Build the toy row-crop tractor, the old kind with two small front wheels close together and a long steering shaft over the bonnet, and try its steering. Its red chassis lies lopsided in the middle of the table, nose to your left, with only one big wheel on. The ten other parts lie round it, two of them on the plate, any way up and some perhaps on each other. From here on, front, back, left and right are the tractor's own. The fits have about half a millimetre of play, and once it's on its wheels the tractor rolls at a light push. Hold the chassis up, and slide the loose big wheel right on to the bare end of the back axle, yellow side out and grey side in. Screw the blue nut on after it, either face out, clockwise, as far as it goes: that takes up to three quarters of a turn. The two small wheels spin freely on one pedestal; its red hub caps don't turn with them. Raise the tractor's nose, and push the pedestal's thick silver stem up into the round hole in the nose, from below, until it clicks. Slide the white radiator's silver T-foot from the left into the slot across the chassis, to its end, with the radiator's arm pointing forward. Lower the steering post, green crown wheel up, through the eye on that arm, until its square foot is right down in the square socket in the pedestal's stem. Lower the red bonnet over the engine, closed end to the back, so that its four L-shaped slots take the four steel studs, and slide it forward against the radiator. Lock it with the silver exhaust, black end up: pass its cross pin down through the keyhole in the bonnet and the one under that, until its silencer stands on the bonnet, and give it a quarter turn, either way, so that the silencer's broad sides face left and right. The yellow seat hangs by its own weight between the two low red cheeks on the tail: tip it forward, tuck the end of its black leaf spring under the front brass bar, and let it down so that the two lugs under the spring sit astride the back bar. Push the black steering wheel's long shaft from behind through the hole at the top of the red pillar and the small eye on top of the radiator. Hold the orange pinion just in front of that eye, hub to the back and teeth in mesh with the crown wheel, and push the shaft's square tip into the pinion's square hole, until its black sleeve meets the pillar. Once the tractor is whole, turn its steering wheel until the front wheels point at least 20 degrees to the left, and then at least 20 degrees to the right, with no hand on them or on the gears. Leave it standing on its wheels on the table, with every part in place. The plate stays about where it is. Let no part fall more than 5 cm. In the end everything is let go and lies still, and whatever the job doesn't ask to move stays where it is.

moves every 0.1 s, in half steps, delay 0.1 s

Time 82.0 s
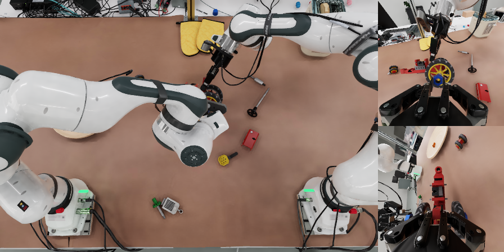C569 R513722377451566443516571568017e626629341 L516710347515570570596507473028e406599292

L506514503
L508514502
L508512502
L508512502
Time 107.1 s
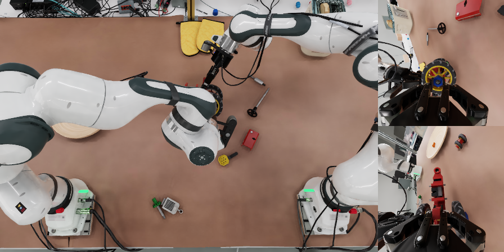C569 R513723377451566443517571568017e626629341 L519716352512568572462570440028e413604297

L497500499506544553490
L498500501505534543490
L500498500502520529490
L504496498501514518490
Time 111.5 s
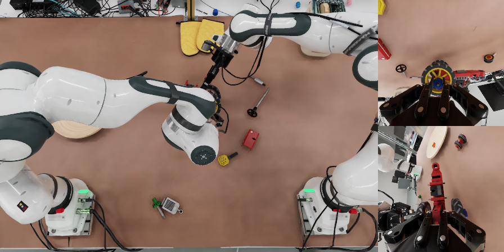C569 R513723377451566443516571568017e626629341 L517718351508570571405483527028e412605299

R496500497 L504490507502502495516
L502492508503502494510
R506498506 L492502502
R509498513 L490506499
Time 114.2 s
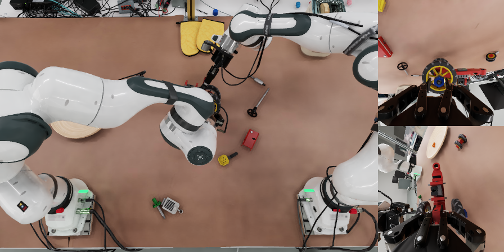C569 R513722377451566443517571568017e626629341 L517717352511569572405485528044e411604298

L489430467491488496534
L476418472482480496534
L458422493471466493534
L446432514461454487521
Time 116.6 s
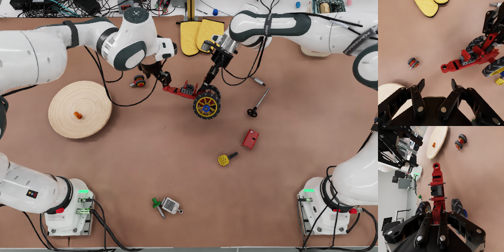C569 R513722377451566443516571568017e626629341 L464711379503600501589497454078e389595297

L436534542481376481500
L437540543479376482500
L438544545477378483500
L441550546474378482500
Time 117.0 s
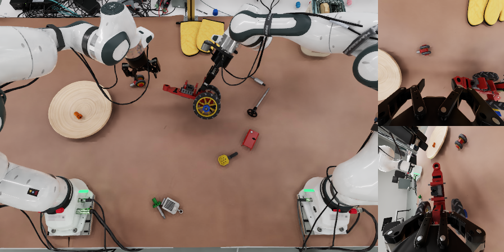C569 R513722377451566443516571568017e626629341 L452716386512599496598489519078e387596299

L444556549473378480500
L445562550473378480500
L445568550472380479500
L445572550471382477500
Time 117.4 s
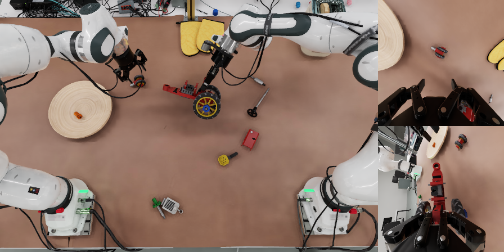C569 R513722377451566443516571568017e626629341 L442722392523597495565488575078e384597303

L449574548471388472500
L452578546474394469500
L460576544481406465500
L467576541484416463500
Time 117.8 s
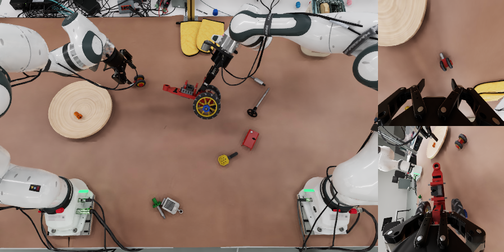C569 R513722377451566443516571568017e626629341 L433732399539592499511496599078e382600309

L478564535492434465500
L487554530500452470500
L493538524506470478500
L497524520507482485500
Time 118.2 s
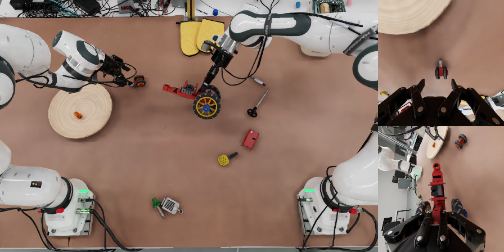C569 R513722377451566443516571568017e626629341 L429740404552585511476502597078e379603315

L499514514506490490500
L501508511506494494500
L502506508504498495500
L504506507
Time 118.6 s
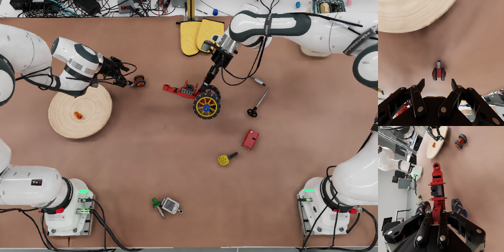C569 R513722377451566443516571568017e626629341 L429742405555582516470502595078e378604316

L503508505
L501508506
L501508506
L500508504
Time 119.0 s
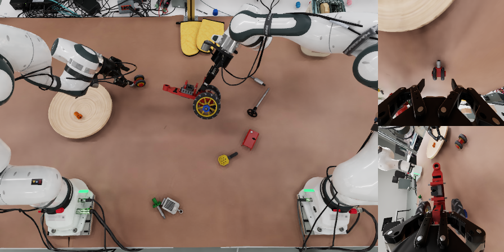C569 R513722377451566443516571568017e626629341 L429742405556581517470501595078e378604317

L502504504
L503502505
L503498505
L503498505
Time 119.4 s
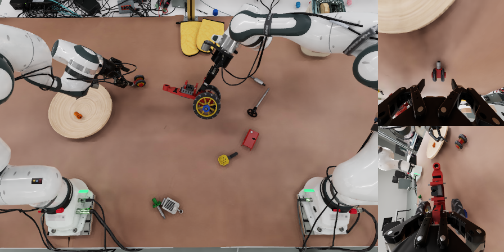C569 R513722377451566443516571568017e626629341 L429743405556581517470501595078e377605318

L502498504
hold
hold
hold
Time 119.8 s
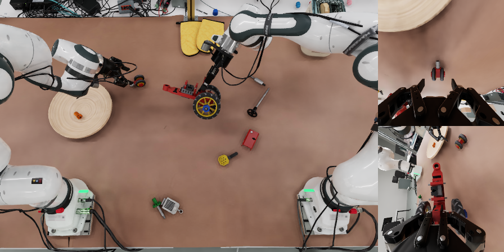C569 R513722377451566443516571568017e626629341 L429743406556581517470501595078e377605318

hold
L505506497
L511510496
L521522497
L529534503502502504500
L534546509
L539554513
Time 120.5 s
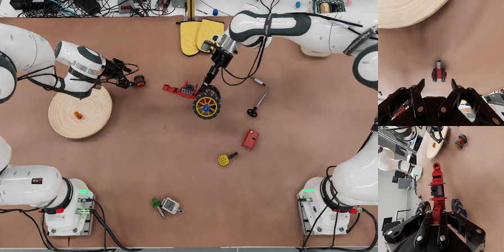C569 R513722377451566443516571568017e626629341 L432746405556581517470500595078e378607320

L535554515
L529550516
L522538515
L515526515
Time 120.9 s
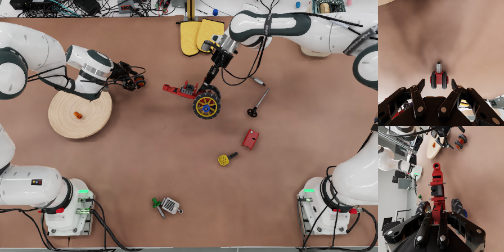C569 R513722377451566443516571568017e626629341 L436753406556581517471500596078e379612325

L510514510
L507506508
L505500504
hold
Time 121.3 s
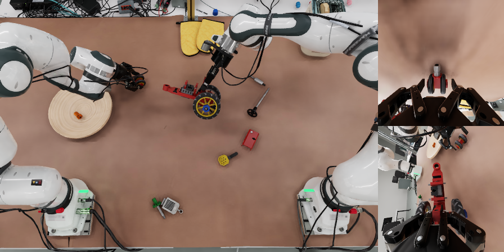C569 R513722377451566443516571568017e626629341 L438756408556581517470500596078e380615328

hold
hold
hold
hold
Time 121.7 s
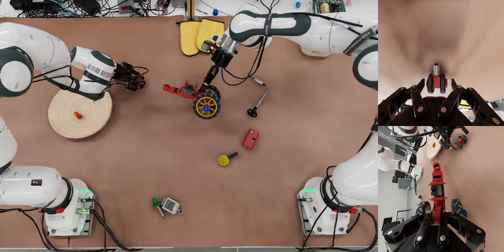C569 R513722377451566443516571568017e626629341 L438756408556581517471500596079e380615328

hold
hold
L496500500
L496500500
L496500500500498500460
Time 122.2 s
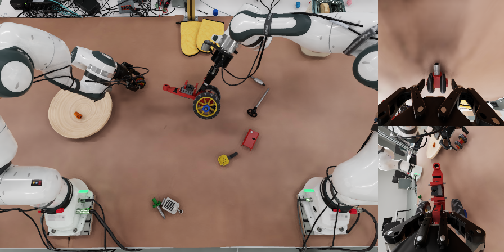C569 R513722377451566443516571568017e626629341 L439756408555581517471500596079e380615328

L497498499500498500460
L499498498500500500460
L499498498500500500460
L499498498500500500460
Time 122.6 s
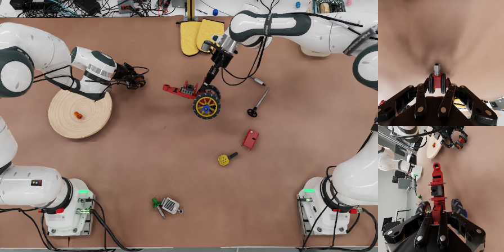C569 R513722377451566443516571568017e626629341 L438756408555581518470500595055e380615328

L499498498500500500460
L499498498500500500460
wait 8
R499496498504498498490
R498492496506496494490
R498484492515494485490
R498476488523492476490
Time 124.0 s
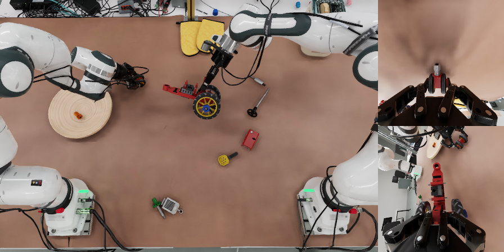C569 R513722377451566443516571569017e626628340 L438756408555581518470500595055e380615328

R505470484534490463490 L499490498
R512468480542490452490 L497482499501500502490
R520470478549490448490 L502462492504506503490
R526470477552490449490 L507446483508512502490
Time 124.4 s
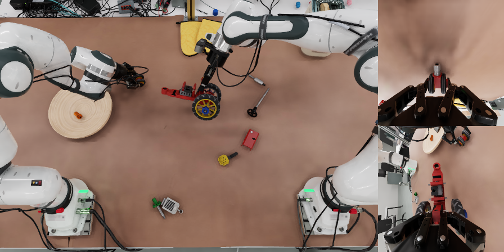C569 R511718374463578450520560578017e621622335 L438755409555581518470499595055e380614327

R536472474556488451490 L516436459519536506490
R542476473557488455490 L522432440530556509490
R552482469560488465490 L531440419543580513490
R559486466565488473490 L535448406556598515490
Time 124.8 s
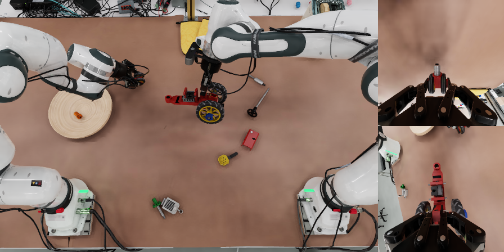C569 R513714366485593467524536590017e616610322 L440748405556581519487486598055e381609322

R563494465565486490490 L537456400563608516490
R565498465564486504490 L535458401568612515490
R552498469554486520490 L533458407568612513490
R539496472545484532490 L533456409570612512490
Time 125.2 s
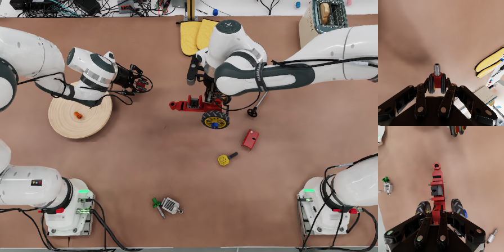C569 R518715358488599490518512598017e616599305 L446742392557581514542456579055e382603314

R525490484534486536490 L533454411571612509490
R514486497527488537490 L533454411573612508490
R503480505522490536490 L533452411575612507490
R494478510519490535490 L533452411576610506490
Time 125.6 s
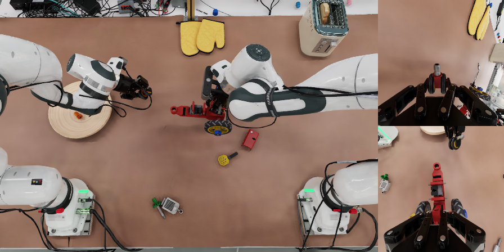C569 R521718351469595500511504599017e619593290 L451738379559580511577440521055e383598305

R491478512516492533490 L536452412576610506490
R489478513515494531490 L536452412578610505490
R490480515513494532490 L536452412578610505490
R490480515512494530490 L538452411580610504490
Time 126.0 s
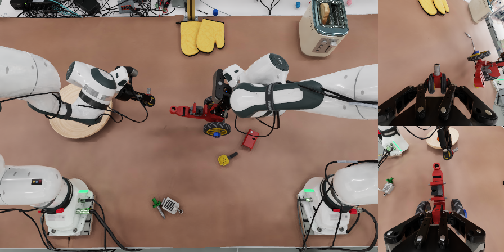C569 R522720350452588500508504600017e619592287 L456733366561578508571449452055e384594295

R492486514508494532490 L541452412579608503490
R492490514505496534490 L545454412578606501490
R489496508502494538490 L550464425565590499490
R485500506499490539490 L554474436555576497490
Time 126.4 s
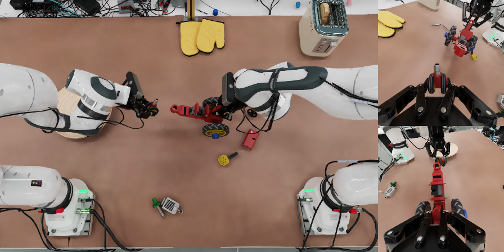C569 R523721349438579501506504600017e619592287 L461729354564577505531481407055e386591284

R476500506499490532490 L559488458535550497490
R470500507499490528490 L565502473520532496490
R469500510501494518490 L559508491510516497490
R469500510500494512490 L557516505505508497490
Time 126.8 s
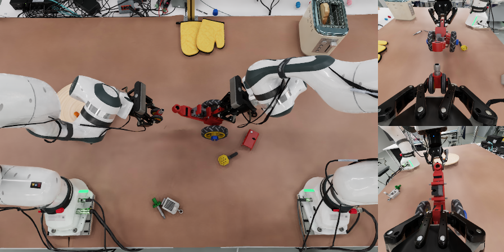C569 R524724348427569498503506600017e620593291 L467727347565576503505500400055e387591280

R471498514502496508490 L550518512
R470494516502496508490 L544518514499500498490
R470490521504498507490 L537514514
R471488523504498507490 L534510511
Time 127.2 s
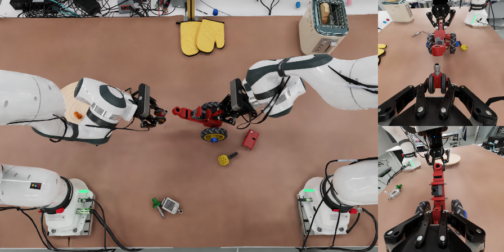C569 R524726347426567497501506600017e620594294 L470729347565576504503502400055e388591283

R471488523503498505490 L530506509
R473486522503498505490 L529504507
R473486522503498505490 L529502507
R473486522503498505490 L529502507
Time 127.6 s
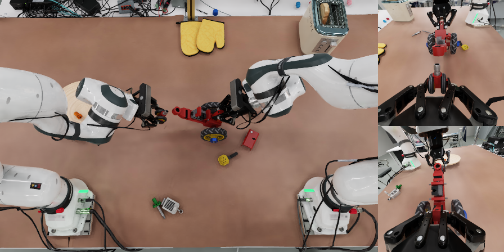C569 R524726347426567497501506600017e620594295 L471729347565576504503502400055e388592285

R473486522503498505490 L524504507
R476488518 L516504505
R482494510 L509504504
R490500503
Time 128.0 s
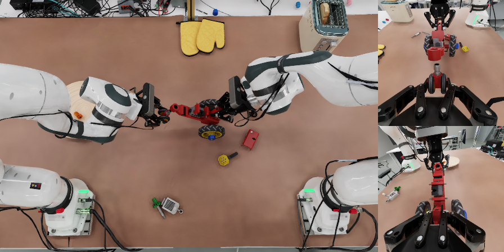C569 R521724350424565498501505600017e620594296 L475730348565576503503501400055e388592288

R498502496
R503502496 L496496500
R505500497 L494496501
R504500498 L494496501
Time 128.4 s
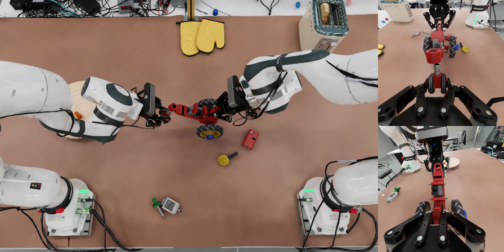C569 R520725350424565497501506600017e620595298 L475730348566575503503501400055e389593290

R504500498 L495496498
R504498498 L496496497
R504498498 L496496497
R504498498 L496496497
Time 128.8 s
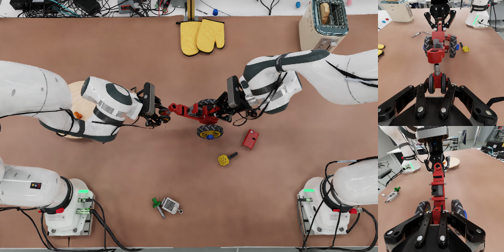C569 R520725350424565497501505600017e620595298 L475730349566575503503501400055e388593290

R504498498 L496496497
R504498498 L496496497
R504498498 L496496497
R504498498 L496496497
R504498498 L496496497
R504498498 L496496497
R504498498 L498498496
